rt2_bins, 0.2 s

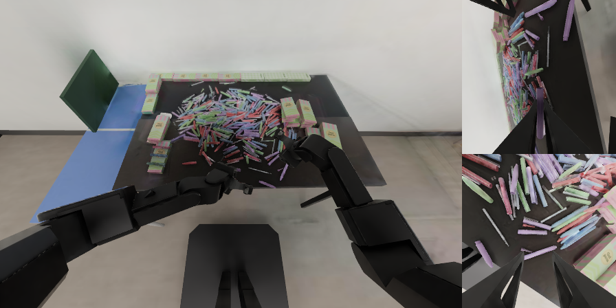R 519 -205 93, 36 11 -93, 70 -69 19, 46. L 448 13 96, 64 -42 -64, -64 18 -75, 10. Base. Camera 217 25 626, 50 0 -87, 0 -100 0

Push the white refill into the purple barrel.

0 120 138 130 121 142 150 169 129 129 136 120 101 132 248 128 128 128
